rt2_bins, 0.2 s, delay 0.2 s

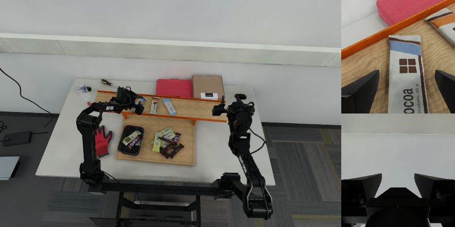R 374 -315 485, 100 7 2, -7 100 -1, 65. L 498 201 190, 60 -38 -70, -55 -83 -2, 63. Camera -164 -39 1213, 51 1 -86, 7 -100 3

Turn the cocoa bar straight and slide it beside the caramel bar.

0 131 136 121 125 134 133 51 127 128 126 128 128 128 51
